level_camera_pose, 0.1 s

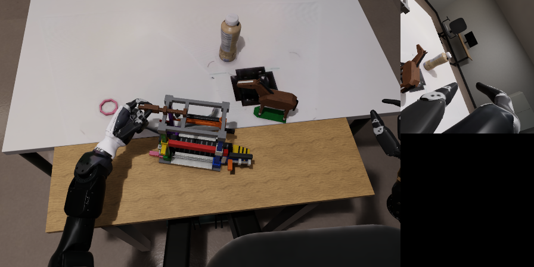R 380 556 340, -59 1 81, 36 -89 28, 25, tips -1 93 171, -1 138 178, -14 100 120, -32 100 120, -50 102 118. L -124 651 394, 86 -48 15, -8 17 98, 12, tips -1 105 162, -4 137 172, 7 102 116, 26 106 115, 44 111 111. Camera 872, 0 90 45, 100 0 0
R595639335441501581536411528025t500500500i500500500m500500500r500500500l500500500 L469663349586452515492517598012t500500500i500500500m500500500r500500500l500500500

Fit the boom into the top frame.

R595639335441501581536411528029t500501500 L470663348587453515492517598000
